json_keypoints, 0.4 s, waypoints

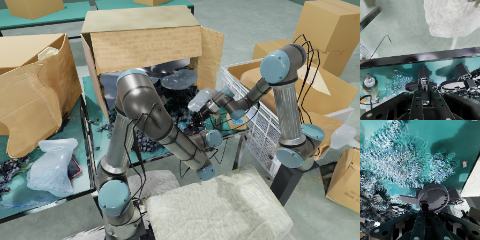R 416 -14 56, 10 70 -71, -99 14 0, 1. L 322 -4 70, 75 -5 -66, 10 99 4, 16. Camera -512 412 1005, 70 -27 -66, -36 -93 0
{"right": {"points": [404.4, -97.9, 140.8, 426.6, -15.6, 55.8, 406.1, -12.7, 55.7]}, "left": {"points": [232.1, 2.0, 148.3, 324.3, 13.6, 70.3, 320.6, -21.7, 68.8]}}

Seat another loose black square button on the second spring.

{"right": {"points": [404.3, -97.9, 141.2, 426.2, -15.7, 55.9, 406.1, -12.9, 55.9]}, "left": {"points": [231.8, 0.8, 145.3, 323.1, 4.8, 66.8, 321.0, -15.5, 66.0]}}
